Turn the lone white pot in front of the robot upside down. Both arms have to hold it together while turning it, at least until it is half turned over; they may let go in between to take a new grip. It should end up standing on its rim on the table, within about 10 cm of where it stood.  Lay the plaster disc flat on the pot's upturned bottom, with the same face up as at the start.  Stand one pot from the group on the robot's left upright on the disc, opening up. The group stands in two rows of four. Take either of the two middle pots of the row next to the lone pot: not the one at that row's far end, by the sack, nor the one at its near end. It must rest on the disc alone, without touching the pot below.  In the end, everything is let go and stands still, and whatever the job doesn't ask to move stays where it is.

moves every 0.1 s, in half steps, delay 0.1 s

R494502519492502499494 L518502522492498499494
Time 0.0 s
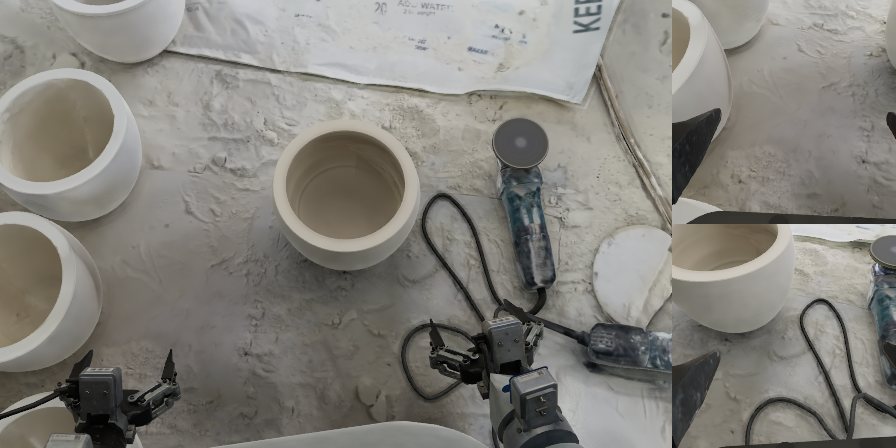C571 R542746301479561576596499527102e584666164 L431743284499559580600500501102e428668141

R489504541484502498494 L537504547484498498494
R484492554486502498495 L549492564488498497495e493570562
R483490556488502499492e508556565 L547492566488498497493e488570571
R479494556486502500494e509558576 L551498562484500496494
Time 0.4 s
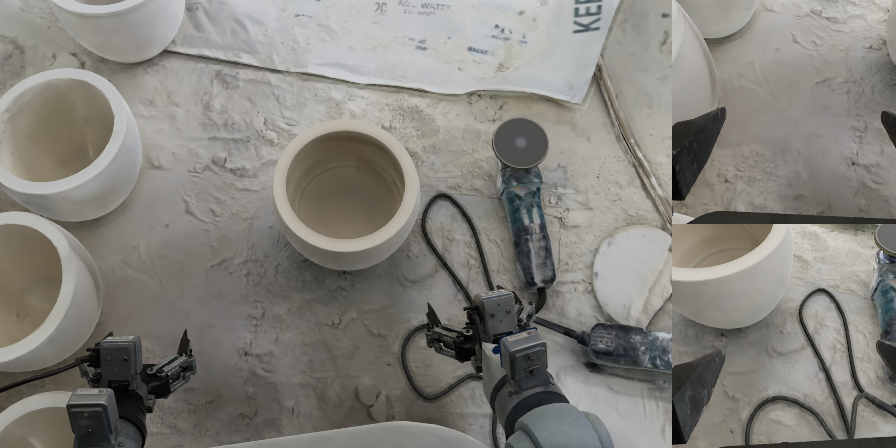C571 R541748306482570569597500525096e584673171 L436745291498568573600499503096e428676149

R482492554486500498495 L547494564486500496495
R483494556486502498492 L547496562486498496492e353544640
R483496556484502498493 L545500562484502500493
R488500551485496492495e631482685 L547502560484504502495e388526668
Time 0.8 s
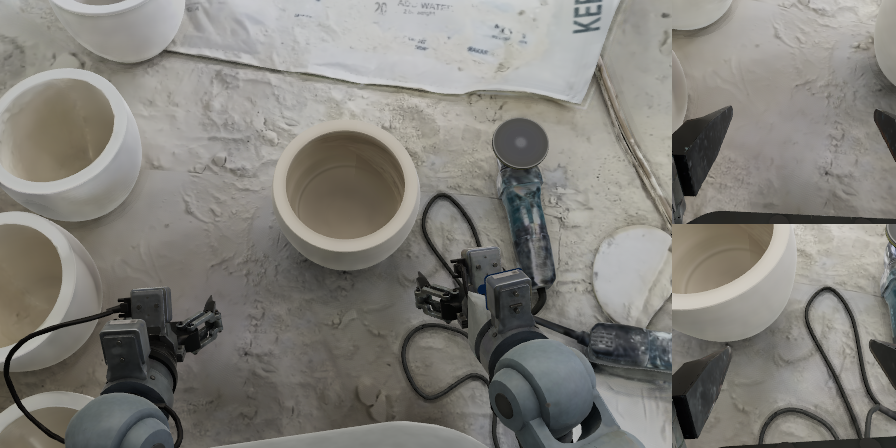C571 R537748317483578560598505521086e593681193 L446746303499578563600496507086e414687173

R486500553485496494493e583482671 L547498564486502502493e435522661
R484500554484500496494 L547502564484500500494
R489496557487500494495 L541500563486502500495
R486498555486500496492e519478631 L541500561486500498492e499506629
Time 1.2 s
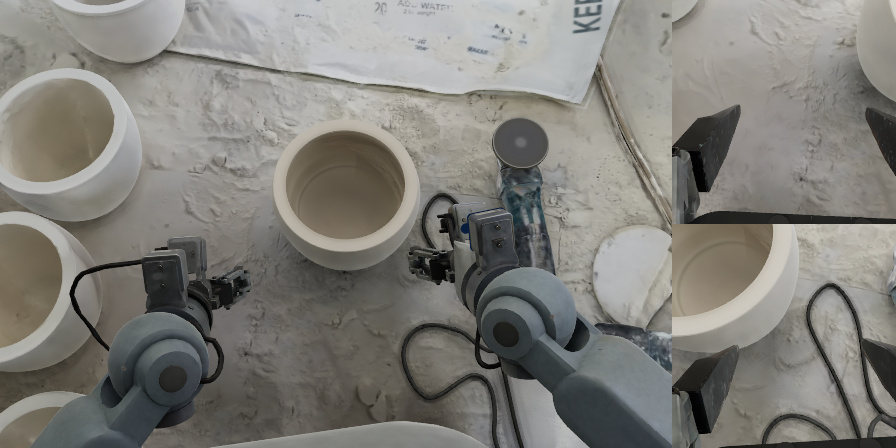C571 R534749325485586549598505521080e608678224 L455746314500585553600496507080e403692203

R489500557484500496493 L543504561484498500493
R491498557487502494495 L539502561486498500495
R491498557487502494492 L541504559484498498493e523492611
R490500553484500496494e495460610 L537506559484498500494e521484611
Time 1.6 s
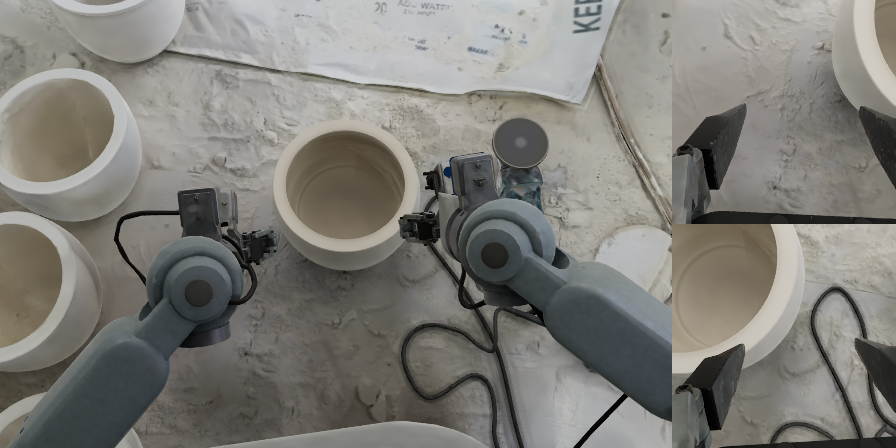C571 R531749333487591540598506519073e609674244 L463747323500590543599495509073e407693222

R496500554486500496495e494456602 L533500560486498500495
R505498541495502495500 L520502535490500501500
R502500530495502495493 L515504528492498499493e499478556
R493502521492502499494e488478547 L515506526492498499494e493470562
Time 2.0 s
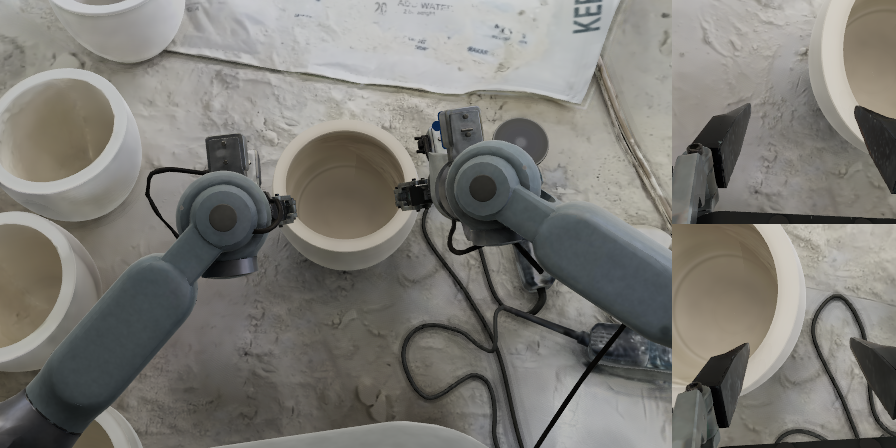C571 R530750341489594531598505518066e607668261 L471748332502594534599494511066e412690240

R493498527492500499495e490474549 L512500532494500501495
R501498524494500497500 L511502523494500501500
R502500520 L512502516e495474544
R496502514496500500500 L509504513496500502500e482466546
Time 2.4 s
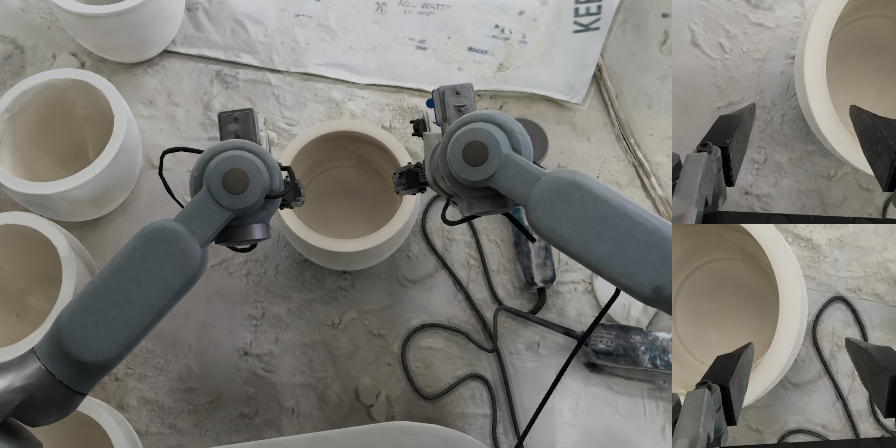C571 R529749345490596528598505517062e606664268 L474748337502595530599494512062e412686249

R495502509e498470536 L502502514496500502500
R496498514496500500500e498466536 L504502515
R502500514 L509502513496500500500e494472538
R502500514498502498500 L509502509e487464543
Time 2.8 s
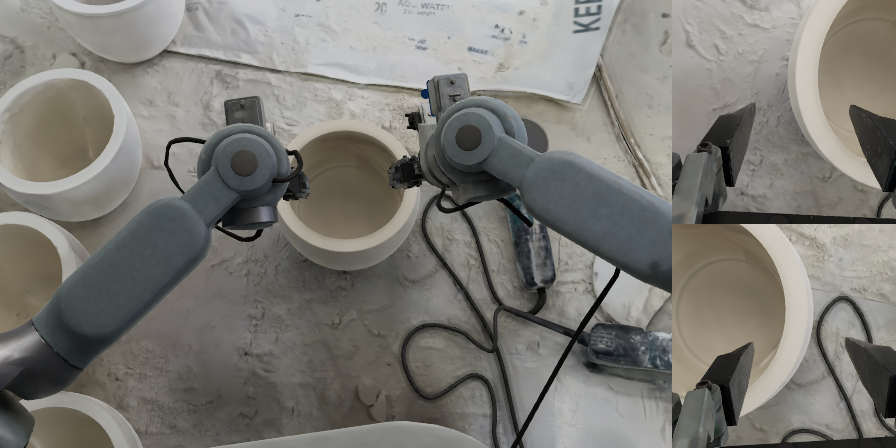C571 R528750347489596525598506517062e605661273 L475748339502596528599495512062e410682254

R498500504e498482518 L495498511
Re500482514 L496502502
R504498504
R504500502
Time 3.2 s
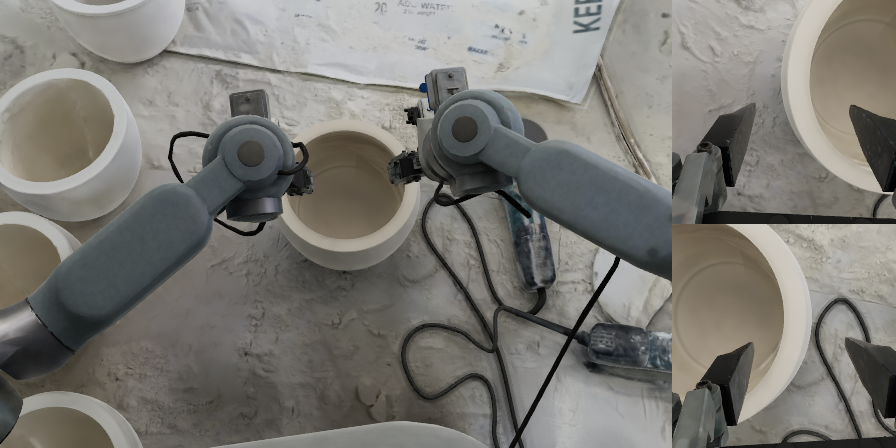C571 R528750347490597524598506517062e604659276 L476748340502596527599495511062e409679258

hold
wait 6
R495528507 L499530508
R492556515 L498558516
R491558509 L497560510e502486518
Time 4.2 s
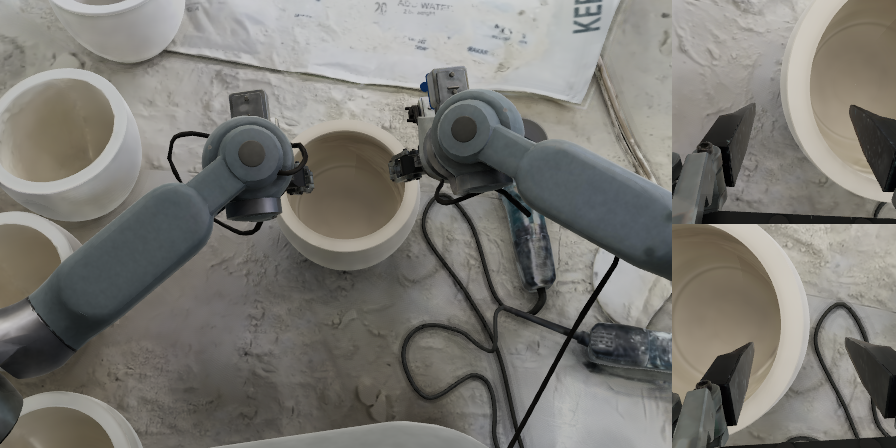C571 R528754350490596525598506517062e603659277 L475753342502596528599495512062e409678259

R495558507498500500490e481492526 L501558506498500502490e501480526
R495554511498500500490e480486532 L496550516500500502490
R501550512498500496492 L494550513500500502493
R499528510 L499530508
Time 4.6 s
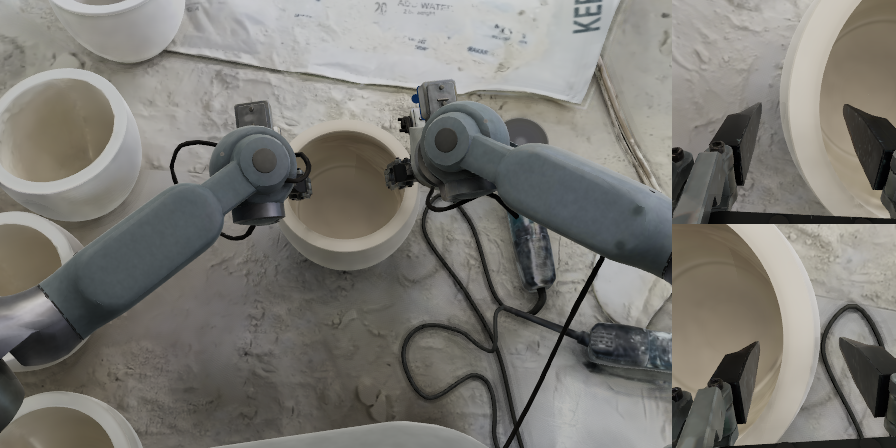C571 R527765352491597523598505517053e599659280 L475763345502596527599495512053e410676262

R495524505500500500490 L502526504498500502490e501482522
R495524505502500500491e489484521 L505524505500500500491e501476526
R496526504500500500493e489480525 L499522510502500502493
R499520506 L500520504
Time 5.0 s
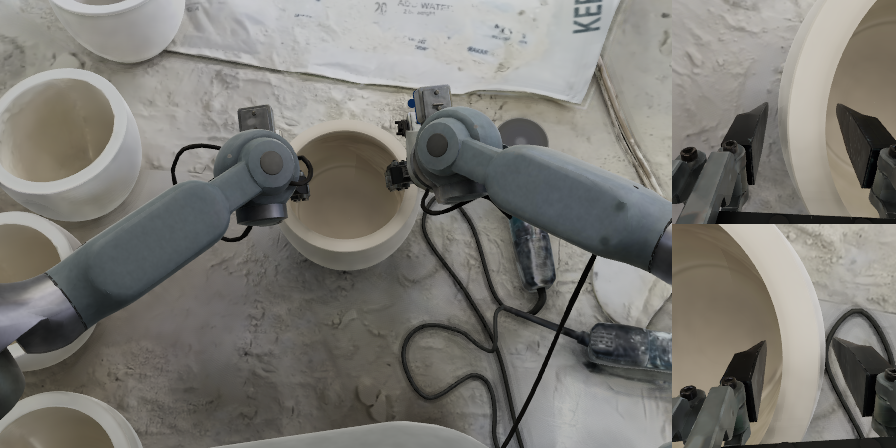C571 R527770352491597524598506516044e597659283 L475768346501596527599495512044e411674265

R497516508 L502516504
R496516504 L504516502e502486514
R494516501e490486517 L504516502e502484518
R494516499e489482521 L499514506
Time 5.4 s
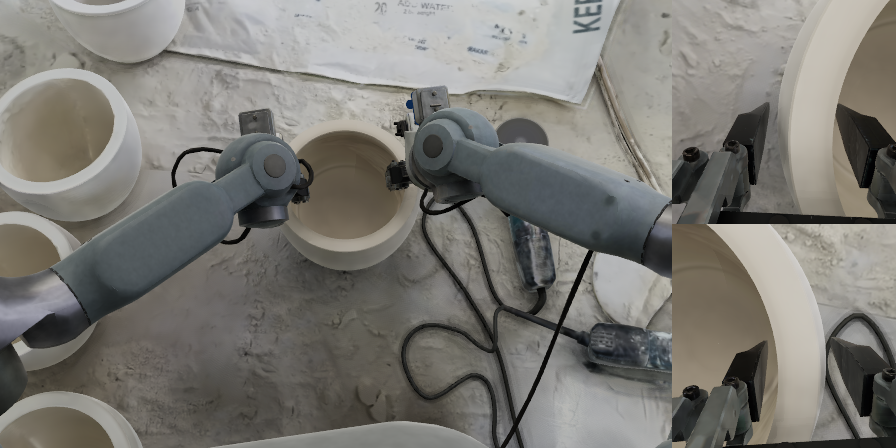C571 R526772354491597524599506516043e595658285 L475771346501596527599495513044e412673266

R498510504 L502510504
R498504504 L504506500
R496502502 L504500500
R496500502 L504500498
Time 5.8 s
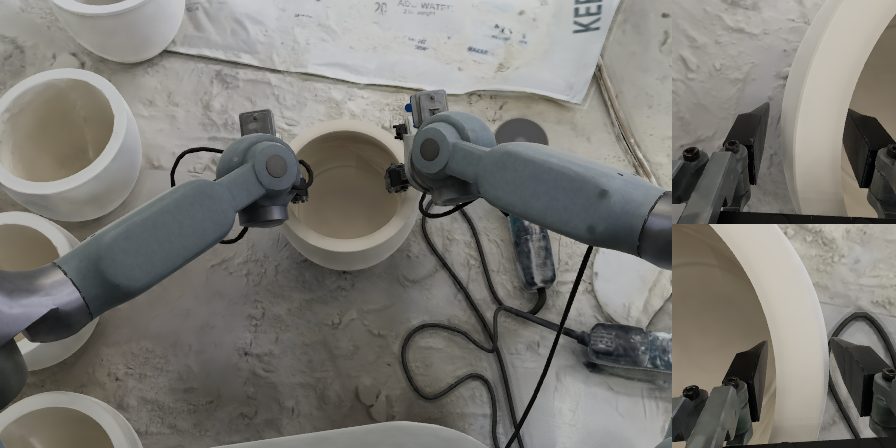C571 R527774354491597523599505516043e594656287 L475773347501596527599495513044e412672268

R494500501 L504500498
R496498502 L504500498
R496498500 L504500498
R496498500
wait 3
R500500500500500500478 L500500500500500500478
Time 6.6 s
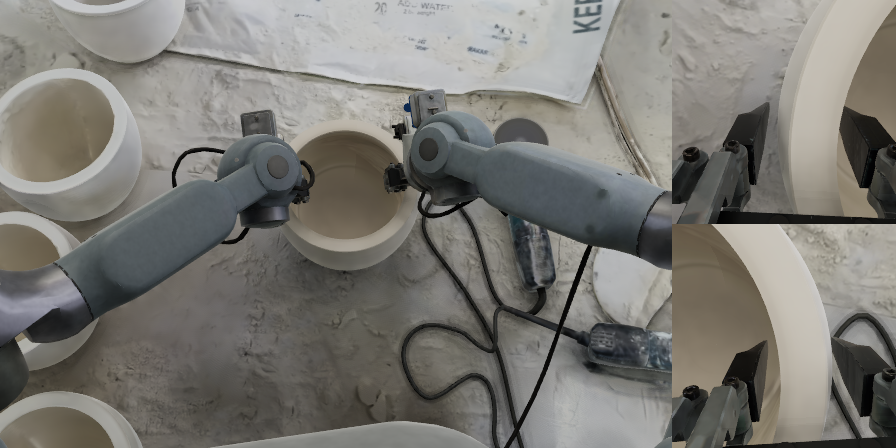C571 R526774354491597524598505517043e594657287 L475773347501596527599495512044e412672268

R500500500500500500478 L500498500500500500478
R500498500500500500463 L500498500500500500463
R496498500500500502471e499482512 L498498502500500500474e497486512
R494488503506500503471e505478511 L495490505506500501475e487482509
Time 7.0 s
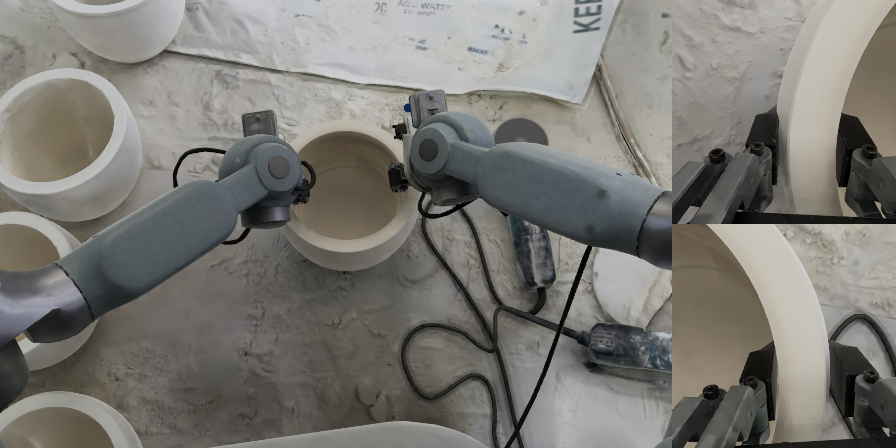C571 R527774354491597524599505516030e594656287 L476773346501596527599495513026e412672268

R491480507512498503471 L493480511512502503475
R486474514522498505490 L488474519522500505490
R481474522529500507490 L485472526532500504490
R480480516531500508490 L484478520532500504490
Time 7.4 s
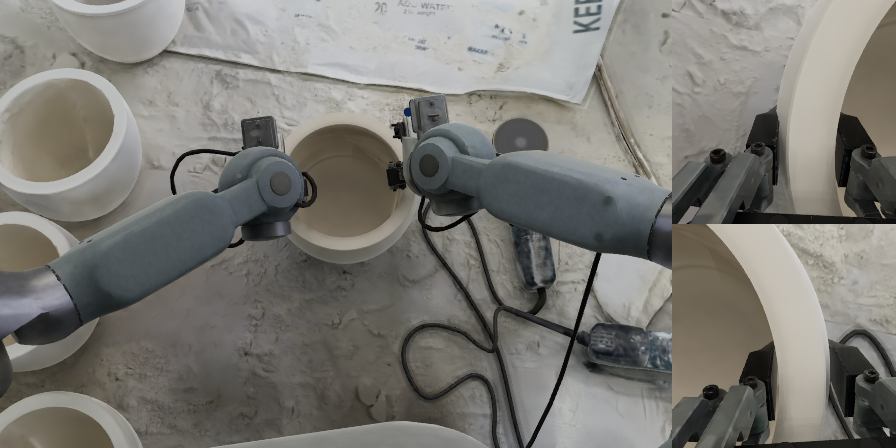C571 R524770358489592538598505517030e596655286 L473769350498591541599497512026e408671267

R485484510532500506490 L486484513530500504490
R486482514532500506490 L488482517532500504490
R484484514532500506490 L488482517532502504490
R486488514532500506490 L488486517532502504490
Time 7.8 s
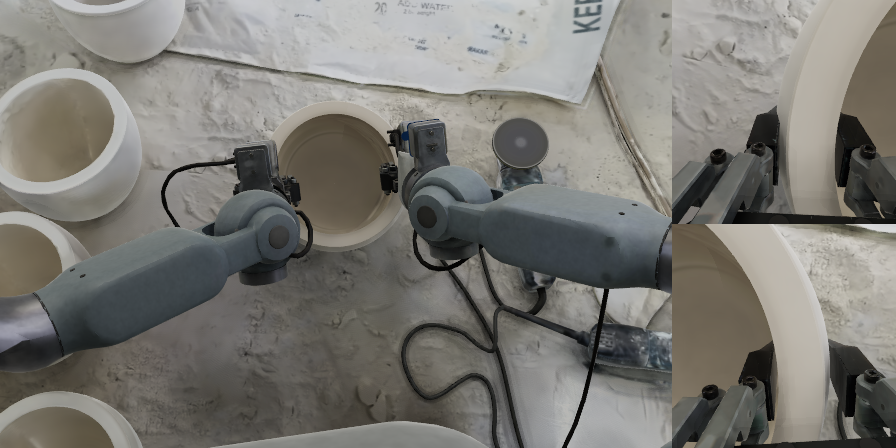C571 R522767361486582555598504518031e598657283 L471766353496581558599497511026e405672263

R486492514532498506490 L488490517532500504490e495520473
R486498513530500505490 L488496515532500504490e501524472
R486502514532500506490e486540480 L486500514530500504490
R484502514532500504490e480544480 L486502514530500504490
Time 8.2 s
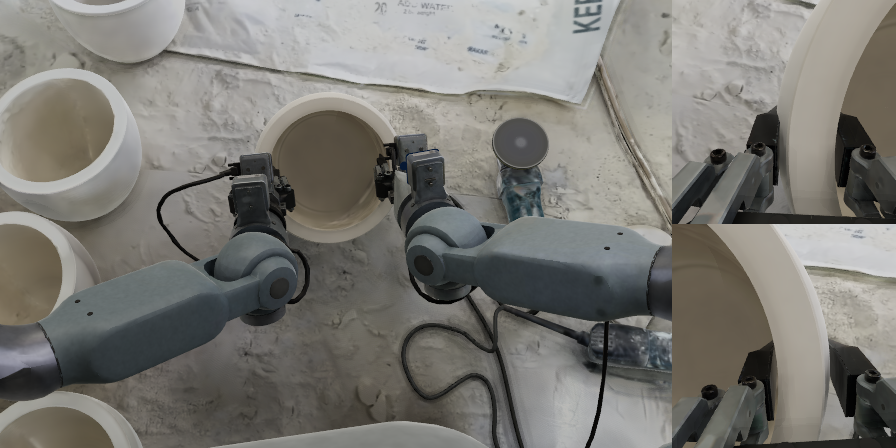C571 R518765365483565574598504520031e596663280 L468764357493564577599498511025e404676258

R488502517532500504490 L488500519532500504490
R490504517532500506490 L490500519532502506490
R490506515532500506490 L490502517532502506490
R490508513532500504490 L490508515532502504490e533532480
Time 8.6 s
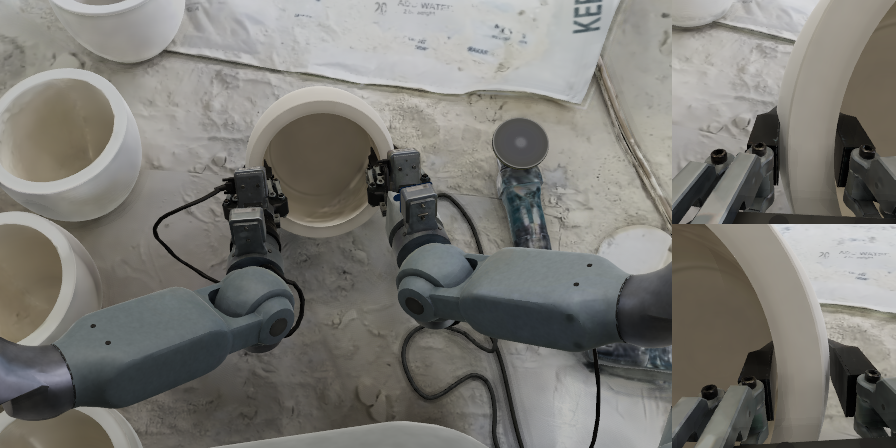C571 R515766368481546587598503520031e591671276 L465764360491545589599500510025e408681254

R490510513532500504490 L490508515532502504490e539536476
R488510513532500504490e452558464 L488510513530500505490
R490508515532500504490e445562455 L488510515530500505490
R497512510522500503490 L497510512522502505505
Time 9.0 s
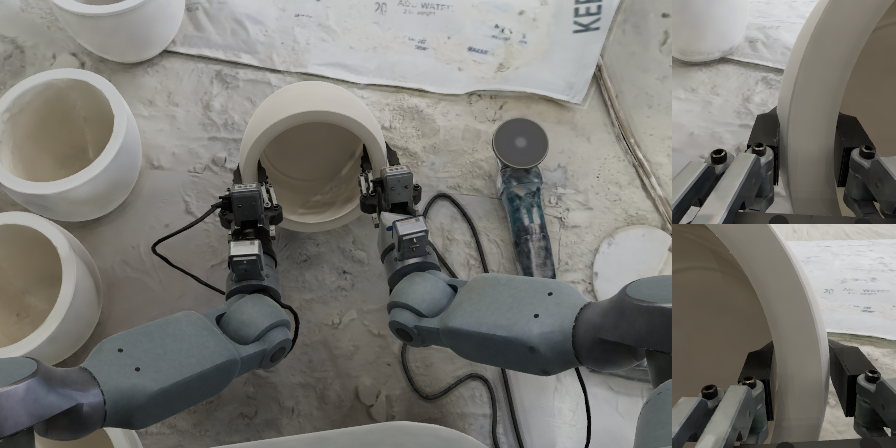C571 R513767371480526594598502521031e582680272 L462767362490525596599500511025e415687250

R499514506512500501490 L499510508512502503500e535524478
R499506506506500501490 L501506508506502501508e521520476
R497502506e493518475 L497504508
R498506500502498500514e498520470 L500504504502500500514
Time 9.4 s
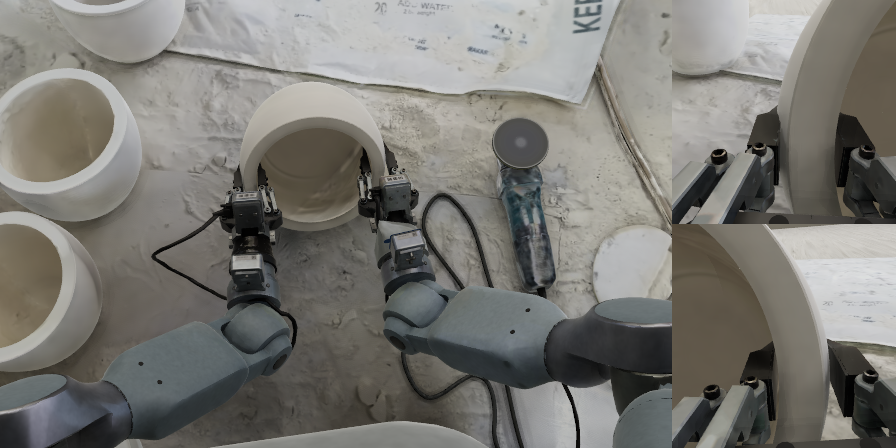C571 R512769372480520596598501520029e577685268 L462769362490520598599501510025e420690247

R503510494500500500505 L502502500502500500509
R501512490482498496506 L500504496484500496507
R503508490468498494500 L501506492468502494500e444490483
R507496495464498496500e561470499 L506490499465502490500e439484487
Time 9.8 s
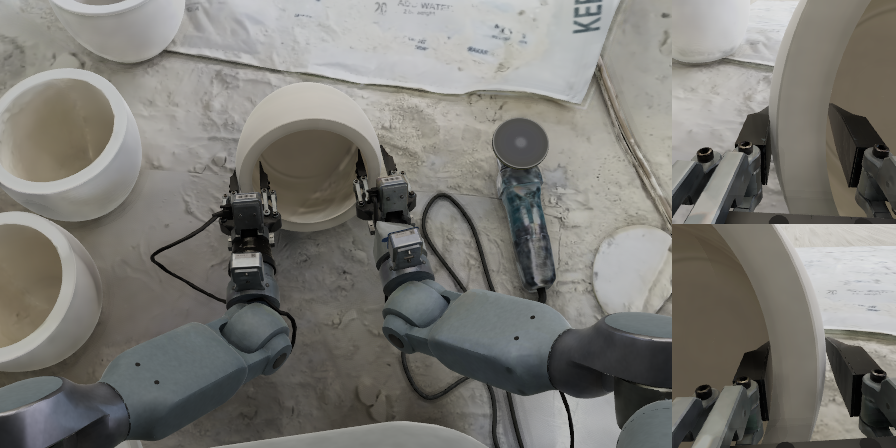C571 R512772370479529593598501521035e579686265 L461771361490528596600502509035e419690247

R501494494464498496500e551474498 L506488497465500488500
R501494494464500498500 L511490495465502490500
R501494494464500498500 L508488499467502492500
R500490498466498496500 L506488501467502492500
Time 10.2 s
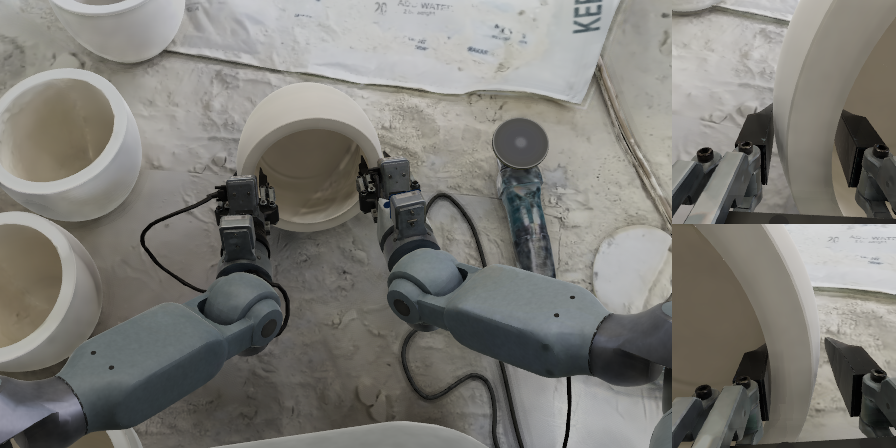C571 R513774368480555581598503521035e589680267 L462772359493553584600499508035e408686246

R500490498466498496500 L504490498465502492500
R500492498464498496500 L502490500465500492505
R502494498464498494500 L502490502466500494505e498486520
R504492500466498494505 L500492500466500494505e503488523
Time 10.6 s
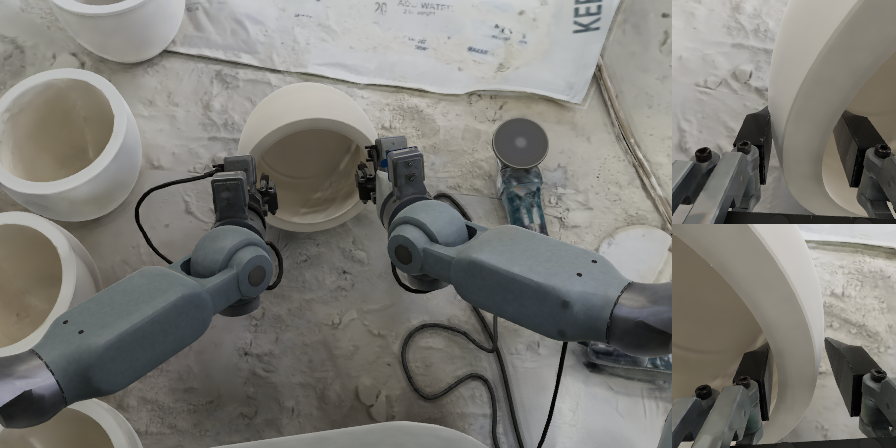C571 R513774365481575563597506522035e591675272 L463773357497574567600497508037e405682250

R506494501466500494505 L502494498465500492500
R506496503466500494506e478486532 L500492502465500492500
R506498503464500494500 L498494504464500494500
R508500501464500494500 L498496502464500494500
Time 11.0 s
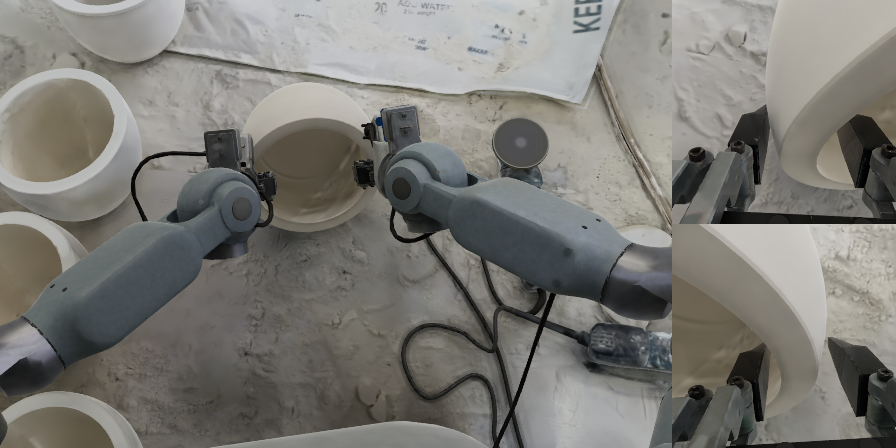C571 R513775361484592537597509521041e588671279 L464773354503591541600494507040e407678257

R509498505467500492500 L496498502464500494500
R509498507481500494500e475472539 L493496505480498498500e511470544
R507498511e493478523 L493496511e499478524
R511504505 L494500503
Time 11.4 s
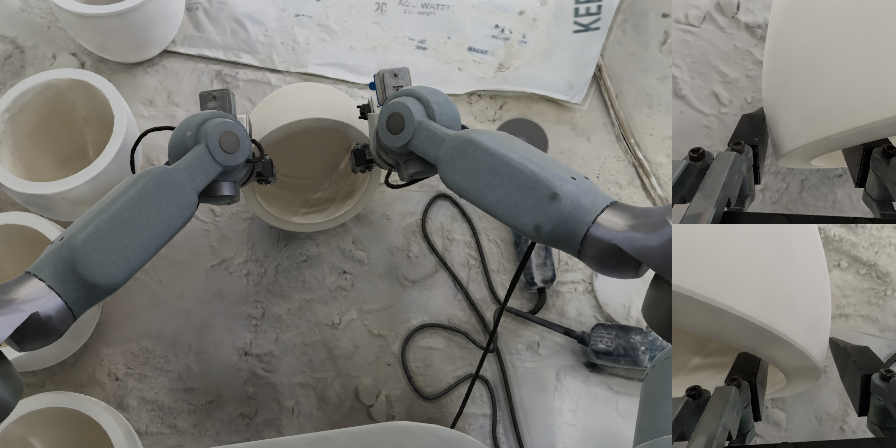C571 R513774362486596522597509521042e583668285 L464773354505596527599492508040e410675263

R512506501 L496502500
R510502503
R506502503
hold
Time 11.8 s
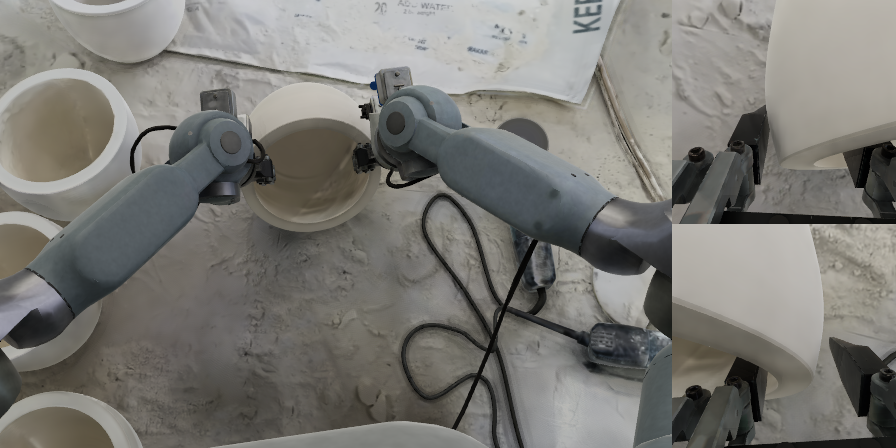C571 R514774362487597523598509520042e583668286 L464773354505596527599493509040e410674264

hold
hold
hold
R498504504 L498504502498498500500
R495508507498496500500 L496508502498496500500
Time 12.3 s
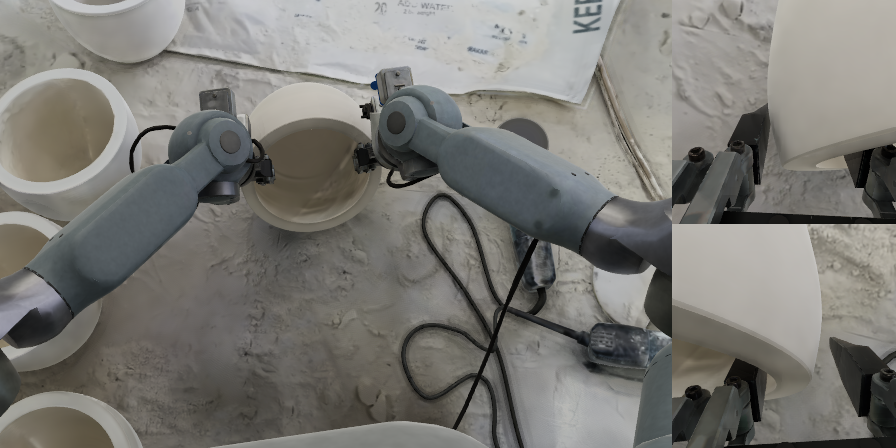C571 R514774362487597523598508520042e583667286 L463773354505596527599493509040e410674264

R493510509498494500494e487476527 L498510502498494500496
R495510509498494500494e486468533 L500510500498494500500e497478522
R501504508500496498460 L502506498498496500461e491470525
R502500504500498498462 L494498503500502504463
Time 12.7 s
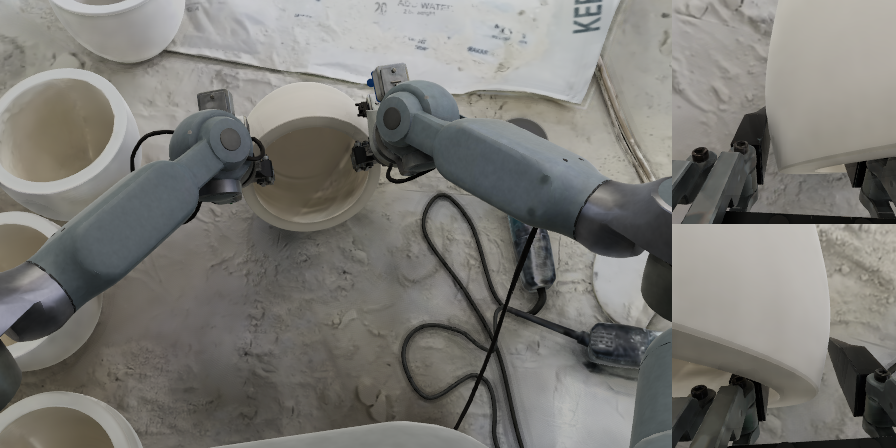C571 R512776363486597521597509523033e581664290 L463775354505597525599492513033e410673266

R504492502504500498473 L495488505506500501472
R504488502506500501474e516470514 L497482510510500501473
R504490504516500502474e525470509 L499484512518500502474e476486497
R509494509522500503490 L502490514524502503475e474488495
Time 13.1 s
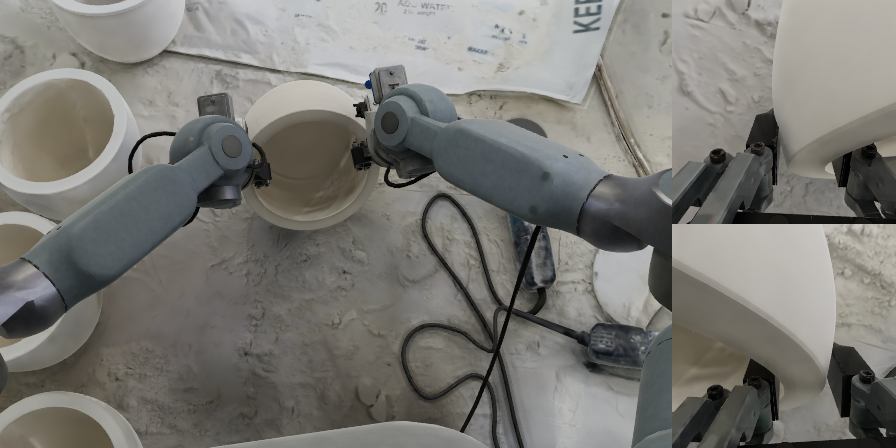C571 R512775364485595526597508524027e583661291 L463774354503595531599493513026e407670266

R505498505524502505490 L498492514526504505475
R506500503524502505490 L501494512524502505475
R506502501524502503490 L501496508524502503490
R506502503524502503490 L499496510526502503490
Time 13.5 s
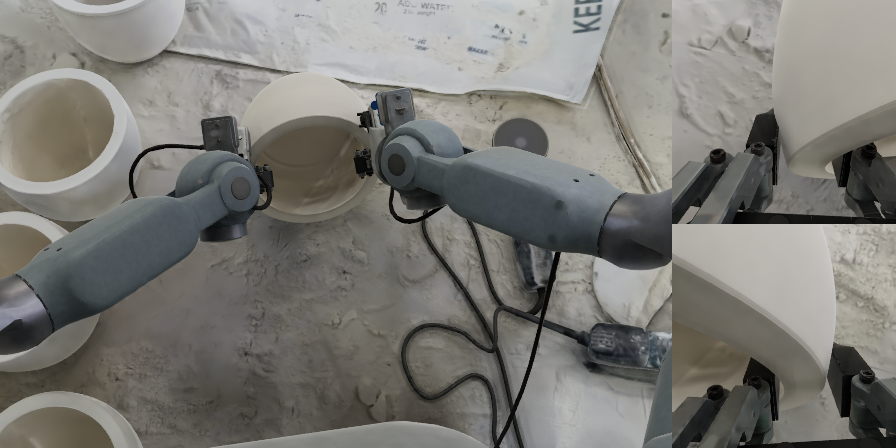C571 R512775366483589543597507524027e587662288 L462774356501589546599494510026e404671264

R506502503524502503490 L499496510526502505490
R508502503522502505490 L503496510524502505490
R508502503524502505490 L503494510524502503490
R508500503524502503490 L501494510526502503490
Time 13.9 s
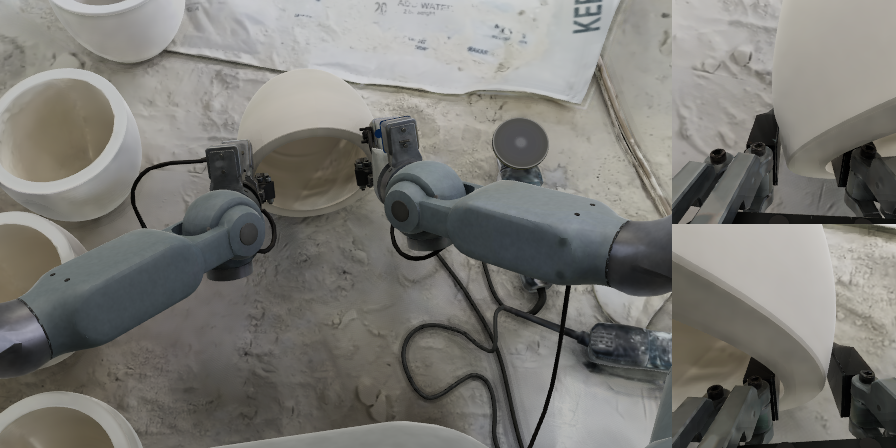C571 R512775367481580557597506524027e589665284 L462774358498579561600496508026e403673260

R508502503524502503490 L501496508526502503490
R508504503524502503490 L503496508526502503490
R508504503524502505490 L503498508524502503490e509524477
R509504505524502503490 L503498508524502503490e513526475
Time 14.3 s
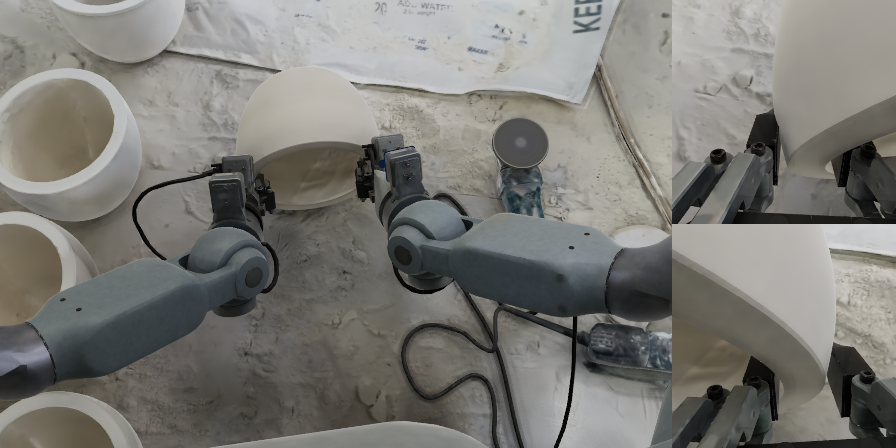C571 R512775367479568570597505525028e590669280 L462775359497568574600498506026e403677256

R507504505524502503490 L503498506524500503490
R507502507524502503490 L501498506526500503490
R509504505524502503490 L503498506526500503490
R507504505524502503490e485534474 L502500504526500503490
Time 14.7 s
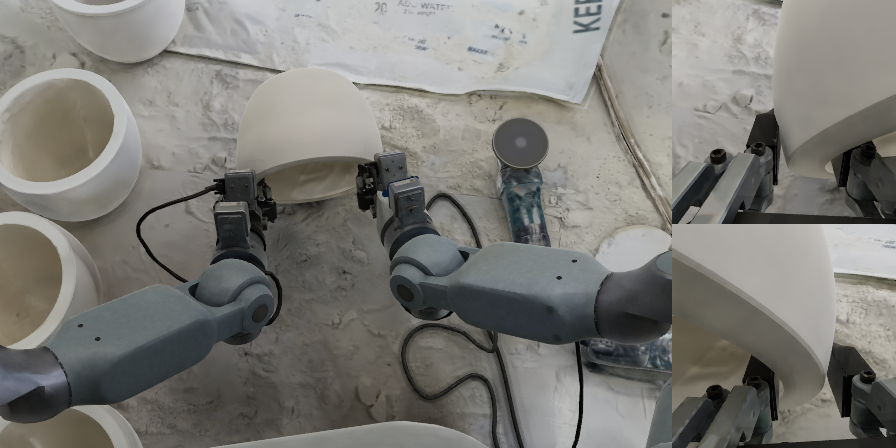C571 R511776368477555580597503525028e587674277 L462775360496554584600499505026e407682253

R509504505524502503490e481536472 L502500504526500503490
R509504505524502505490 L502500504526500505490
R509502507526502503490 L502498504526500505490
R507502507526502503490 L502500504524500505490
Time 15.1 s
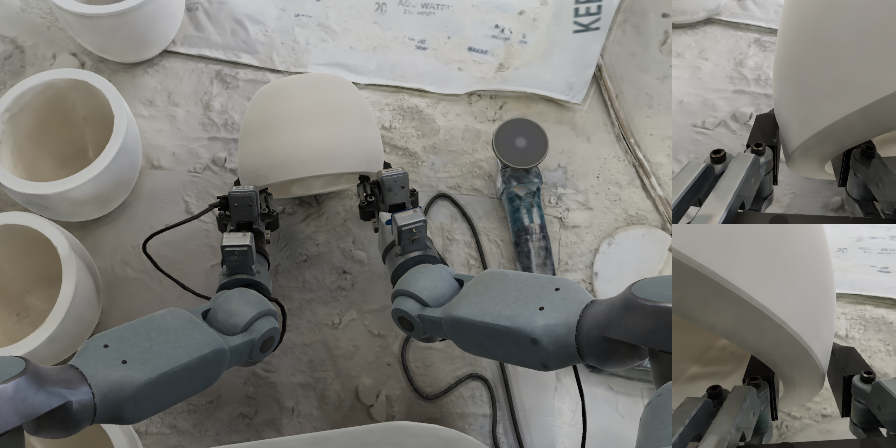C571 R512776368476542588597502525028e584679272 L462775360495540591600500506026e412686250

R507504505524502503490 L500502504524500505490
R507504505524502503490e461544459 L502500504526500503490e556534472
R507502505526500503490e453546452 L500500504526500503490e562534469
R507504505524502505490 L500504500524500503490
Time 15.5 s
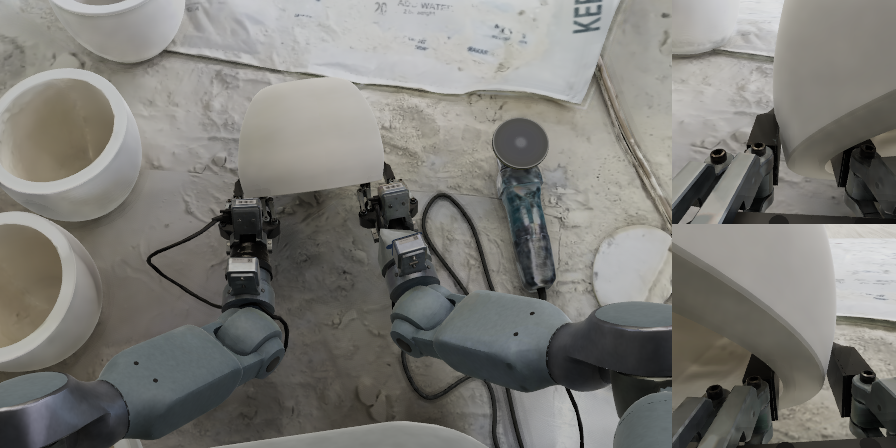C571 R511776369475523594597500526028e575688265 L462776360494522597600502506025e423691247

R510508503518502502490 L502506500518500504490
R510510503510504501490e454542432 L502508500512500503490
R514512502508504503490 L506508501508502501490
R512512501508504503490 L500510496508498499490
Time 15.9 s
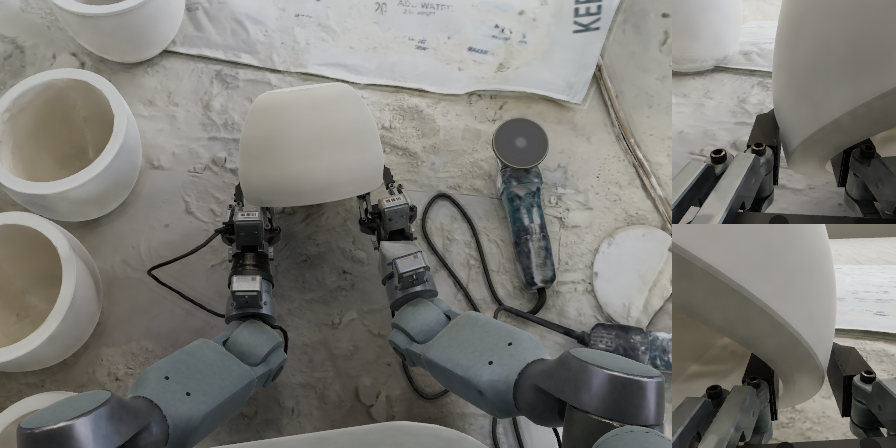C571 R511778369474514596596497527028e566695256 L462777360494513599600505505025e434695243

R512506501504506504490 L500506496504498496490
R514500502502506504490 L502504496503496494490
R507494505
R505494505e507498507 Le496498504
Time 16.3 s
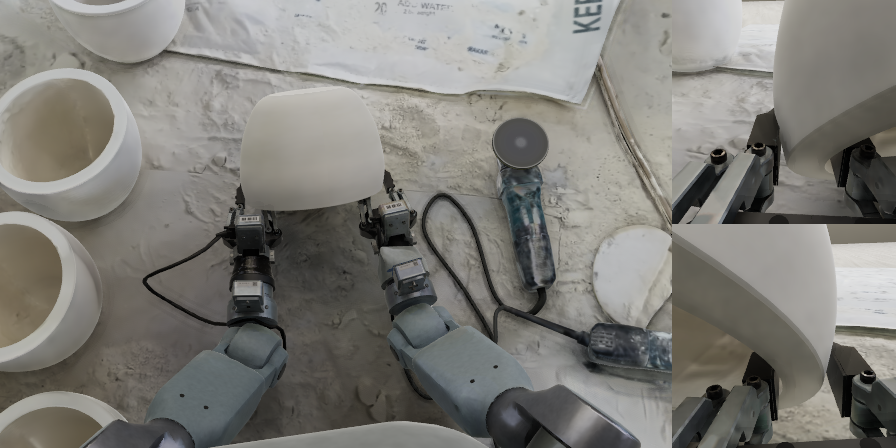C571 R512780368475512596597498526028e558699247 L462778360494511599600504506025e442698236

R507496505e511496509 Le493498505
R505496505e513496510 Le493498505
R503494506 Le491498505
R505494507 Le491498505
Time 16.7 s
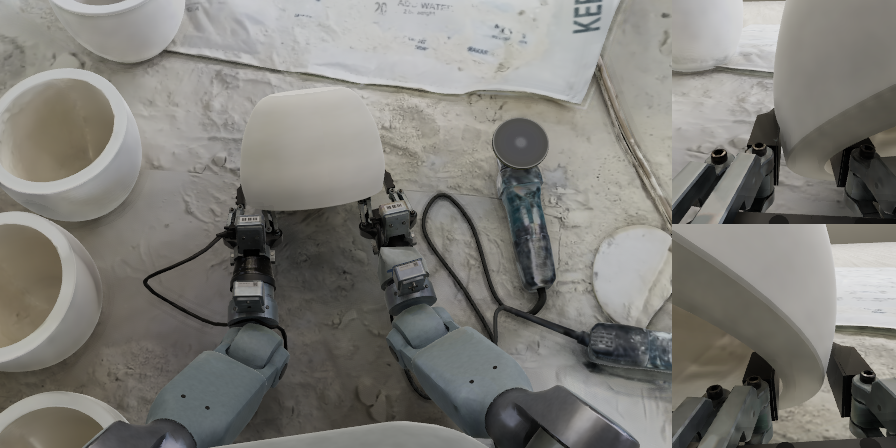C571 R512779368474512596597498526028e557699247 L462778360493511599600504506025e443698236

R506496503e511496509 Le491498505
R506498503e513496512 Le491498505
R504496504 Le491498505
R503496506 Le491498505
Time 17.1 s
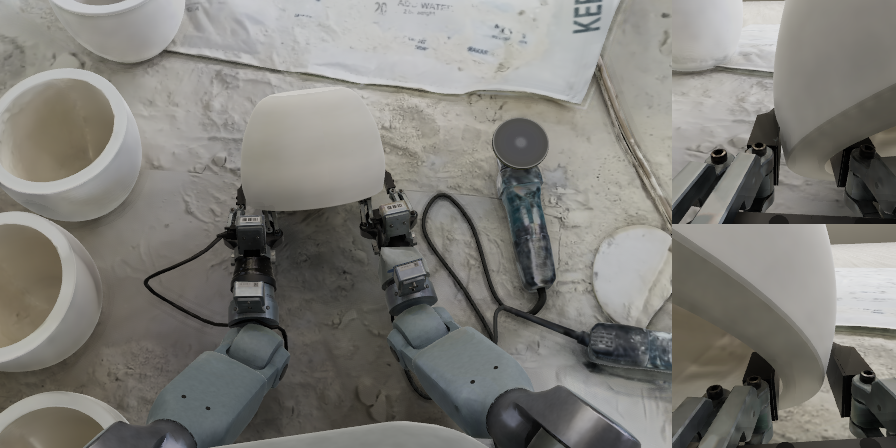C571 R512779368474512596596497526028e557699247 L462778360493511599600504506025e443698236

R506500503e509496509 Le491498505
R506500501e513496512 Le491498505
R506498501e517496512 Le491498505
R504496502 Le491498505
